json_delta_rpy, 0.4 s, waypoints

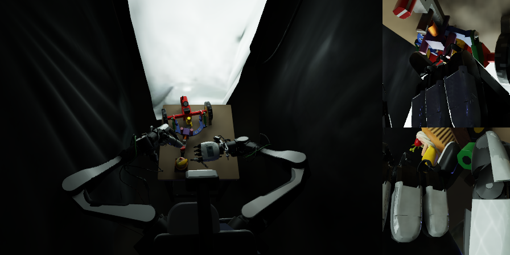R 321 -11 75, -48 36 -80, 9 -89 -45, 18, tips 49 90 59, 51 47 65, 27 74 -2, 39 71 -18, 48 69 -36. L 386 94 146, 9 -93 -36, 83 27 -49, 31, tips 33 -107 65, 36 -42 72, 25 -74 9, 40 -72 -4, 57 -69 -15. Camera -100 38 1163, 49 -1 -87, 1 -100 1

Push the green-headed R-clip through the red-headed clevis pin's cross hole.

{"right": {"position": {"x": 29.8, "y": 22.5, "z": 23.3}, "rotation": {"roll": 10.6, "pitch": 15.7, "yaw": -5.7}, "grip": 0.00, "thumb": {"thumb_x": 0.0, "thumb_y": 0.1, "thumb_z": 0.0}, "index": {"index_x": 0.0, "index_y": -0.1, "index_z": 0.1}, "ring": {"ring_x": 0.1, "ring_y": 0.0, "ring_z": 0.1}, "little": {"little_x": -0.1, "little_y": 0.0, "little_z": -0.1}}, "left": {"position": {"x": 1.0, "y": 3.1, "z": 7.9}, "rotation": {"roll": -4.9, "pitch": 16.6, "yaw": 11.3}, "grip": 0.33, "thumb": {"thumb_x": 0.0, "thumb_y": 0.1, "thumb_z": 0.0}}}
